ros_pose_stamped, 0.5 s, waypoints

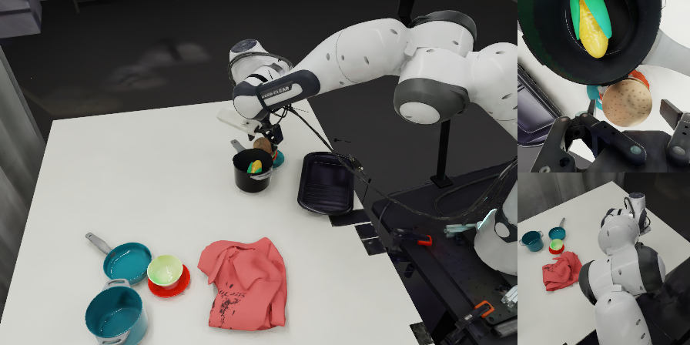R 426 -556 58, -17 -1 -99, 48 -87 -7, 88. Camera 786 352 866, -26 -68 -69, -93 36 0
pose: {position: {x: 0.4257, y: -0.5556, z: 0.0579}, orientation: {x: -0.964, y: -0.252, z: 0.082, w: 0.015}}
gripper: {position: 0.0881}

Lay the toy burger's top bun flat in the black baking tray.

pose: {position: {x: 0.4247, y: -0.5542, z: 0.0584}, orientation: {x: -0.964, y: -0.251, z: 0.083, w: 0.010}}
gripper: {position: 0.0482}
